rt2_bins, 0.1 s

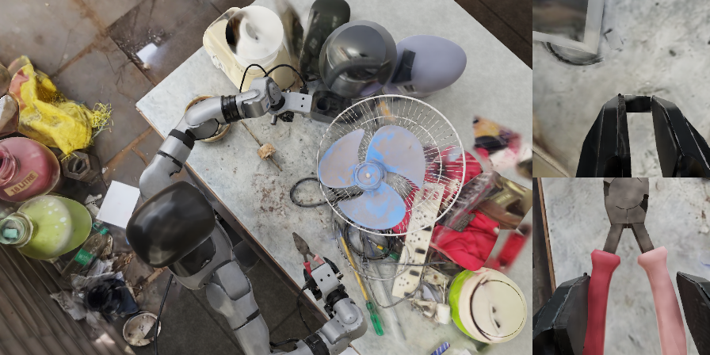R 168 -263 73, 13 65 -75, 98 -17 2, 55. L 399 90 71, 28 -35 -89, -78 -63 0, 16. Camera 150 -93 938, 9 11 -99, 75 -66 -1

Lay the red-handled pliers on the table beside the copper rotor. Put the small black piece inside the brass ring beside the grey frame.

0 130 140 127 133 128 133 124 121 134 129 132 131 126 255
